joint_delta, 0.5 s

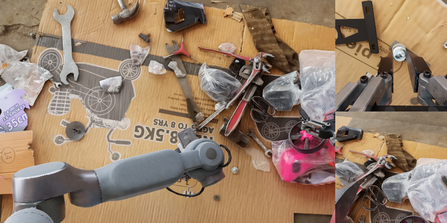R joints -95 54 38 107 28 -20 -13, 418 -322 250, 78 22 -58, 26 -96 -2, 101. L joints 40 -76 49 -78 -118 -9 -72, 246 -26 28, 0 2 -100, 50 -87 -2, 17. Camera 126 42 1218, 24 2 -97, 6 -100 0

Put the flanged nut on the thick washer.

L492499515510489495511497
